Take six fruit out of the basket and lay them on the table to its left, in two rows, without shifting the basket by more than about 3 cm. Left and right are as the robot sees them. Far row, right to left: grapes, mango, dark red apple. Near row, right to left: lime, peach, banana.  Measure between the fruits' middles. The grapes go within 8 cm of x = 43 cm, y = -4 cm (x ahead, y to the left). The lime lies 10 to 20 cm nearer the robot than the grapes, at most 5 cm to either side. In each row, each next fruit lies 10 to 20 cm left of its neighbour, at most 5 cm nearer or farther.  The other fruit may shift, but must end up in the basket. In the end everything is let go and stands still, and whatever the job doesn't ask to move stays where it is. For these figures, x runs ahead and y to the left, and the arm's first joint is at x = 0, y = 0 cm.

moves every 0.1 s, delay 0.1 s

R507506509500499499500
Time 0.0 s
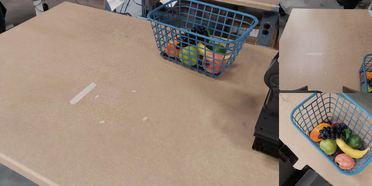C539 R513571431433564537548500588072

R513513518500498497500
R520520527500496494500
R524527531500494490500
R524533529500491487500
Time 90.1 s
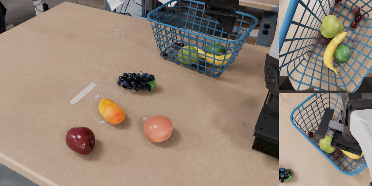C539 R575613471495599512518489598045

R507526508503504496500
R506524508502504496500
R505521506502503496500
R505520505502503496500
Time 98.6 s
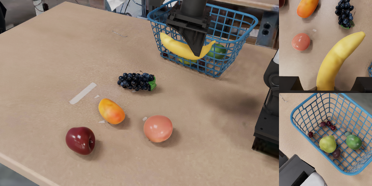C539 R540602416483598496528508596030

R477509468501504504490
R481505474501503504490
R481505476501504504490
R479508474501504504490
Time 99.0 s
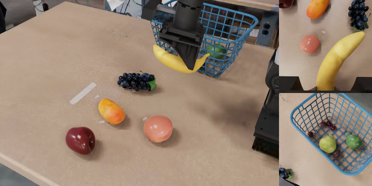C539 R535606406482598495527509596030

R477513468500503503490
R481510474500503502490
R480512476500504502490
R479513474500504503490
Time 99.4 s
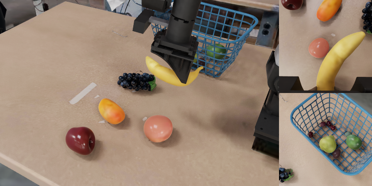C539 R529611396481598494527511596030

R477517469500503503490
R482513474500503502490
R480513475499504503490
R478513474499504503490
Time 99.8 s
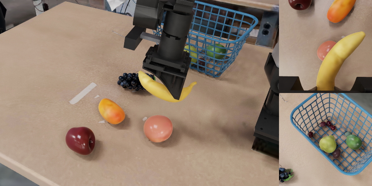C539 R525616387481598493526512596030

R475517468499503503490
R481513473
R480513474500502503490
R478514474500503504490
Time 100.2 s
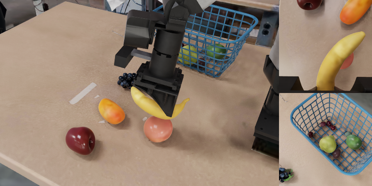C539 R520622379482598491525513596030

R474519470500503503490
R478513474499502503490
R475511474499502504490
R470509473499502506490
